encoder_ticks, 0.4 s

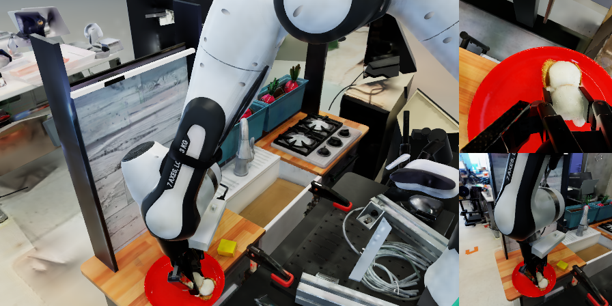R joints 20 52 3 -110 -1 145 -3, 456 201 38, -28 -9 -95, -45 89 5, 33. Camera 44 567 752, 54 -63 -56, -76 -65 0
2281,2639,2077,792,2033,3696,2010,33

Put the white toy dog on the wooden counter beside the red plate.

2280,2572,2079,747,2036,3667,2010,0
